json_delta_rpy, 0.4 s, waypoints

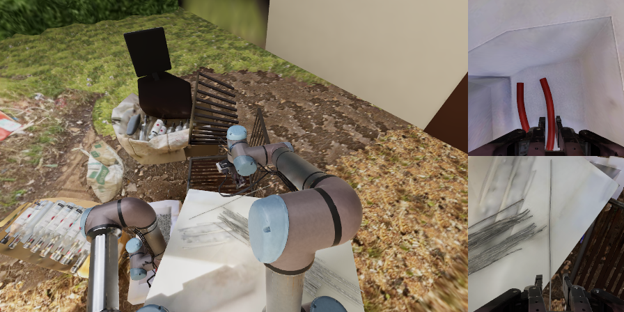R 550 -15 133, 0 0 -100, 91 42 0, 30. L 417 489 -472, 4 -12 -99, 7 99 -12, 16. Camera -106 20 974, 71 -2 -71, -4 -100 -1

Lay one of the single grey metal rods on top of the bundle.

{"right": {"position": {"x": -0.1, "y": -0.1, "z": 0.4}, "rotation": {"roll": 0.1, "pitch": -0.1, "yaw": -0.2}, "grip": 0.35}, "left": {"position": {"x": -0.7, "y": 0.4, "z": -0.5}, "rotation": {"roll": 0.1, "pitch": 0.2, "yaw": -0.4}, "grip": 0.24}}
